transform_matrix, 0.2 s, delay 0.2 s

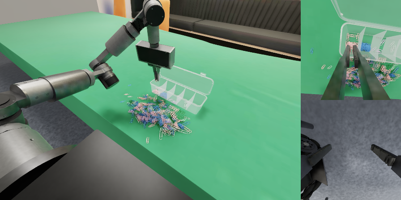R 180 -378 -498, 10 -5 -99, 5 -100 6, 92. L 608 325 90, 19 1 -98, 6 -100 0, 7. Base. Head 35 42. Camera 130 32 447, 61 43 -67, 57 -82 0
right matrix: 0.994 0.048 0.096 0.180 0.053 -0.997 -0.053 -0.378 0.093 0.058 -0.994 -0.498; gripper: 0.092
left matrix: 0.979 0.062 0.193 0.608 0.061 -0.998 0.009 0.325 0.193 0.003 -0.981 0.090; gripper: 0.007
base: 0.000 0.000 0.000
head: 0.610 0.731

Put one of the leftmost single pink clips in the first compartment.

right matrix: 0.994 0.048 0.094 0.180 0.053 -0.997 -0.052 -0.378 0.091 0.056 -0.994 -0.498
left matrix: 0.979 0.061 0.196 0.610 0.061 -0.998 0.007 0.322 0.196 0.005 -0.981 0.088; gripper: 0.004
base: 0.000 0.000 -0.004
